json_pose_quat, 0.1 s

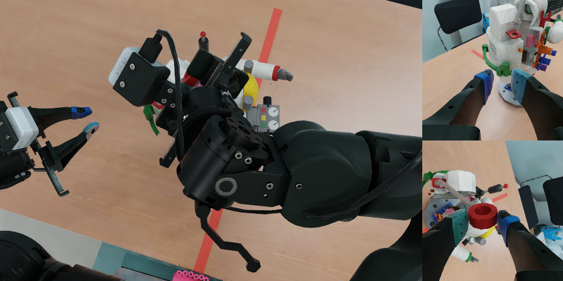R 288 50 416, 66 35 -66, 75 -33 57, 28. L 237 201 286, 73 -66 -16, -68 -73 -8, 16. Camera 60 -38 912, 30 9 -95, 28 -96 0
{"right": {"position": [0.288, 0.050, 0.416], "rotation": [0.078, 0.709, 0.573, 0.403], "gripper": 0.028}, "left": {"position": [0.237, 0.201, 0.286], "rotation": [0.206, 0.700, -0.303, 0.613], "gripper": 0.016}}

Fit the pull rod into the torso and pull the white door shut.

{"right": {"position": [0.288, 0.052, 0.412], "rotation": [0.076, 0.709, 0.574, 0.403], "gripper": 0.000}, "left": {"position": [0.237, 0.202, 0.286], "gripper": 0.017}}
